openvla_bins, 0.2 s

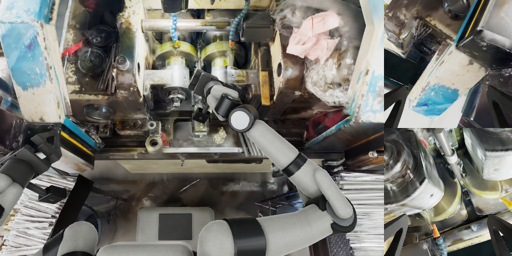R 60 -149 867, -4 -43 90, -91 -35 -21, 89. L -353 38 631, -2 -52 85, -84 46 27, 89. Camera 1080, 0 -33 -94

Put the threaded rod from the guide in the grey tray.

121 139 138 131 137 116 252 128 128 128 128 128 128 253
